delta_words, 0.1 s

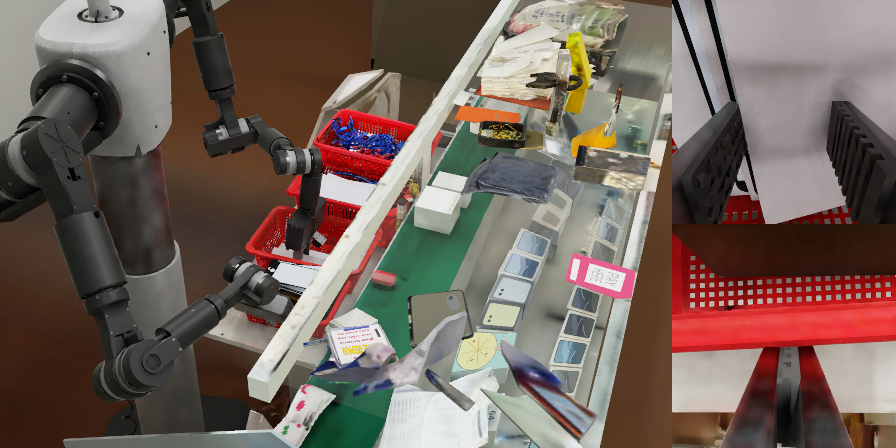R -143 1309 1378, 19 88 43, 91 0 -41, 0. L -87 1323 1625, -13 99 -1, -39 -6 -92, 36. Camera 1366, 0 60 80, 100 0 0

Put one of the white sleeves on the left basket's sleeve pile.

L left 2 up 10 near 3 tipnear 2 cw 2 tipright 4 close 2
